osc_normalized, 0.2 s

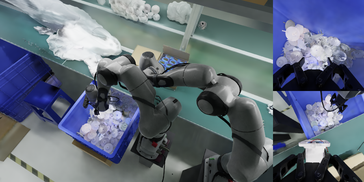R 268 452 480, -8 7 -99, 43 90 3, 64. L 55 747 219, -1 0 -100, 92 38 0, 88. Camera -329 188 1528, 46 23 -86, 45 -89 0

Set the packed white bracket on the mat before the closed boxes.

[0.001, 0.018, -0.023, -0.008, -0.002, -0.004, 0.46, 0.000, -0.003, -0.054, 0.000, 0.000, 0.000, -1.00]
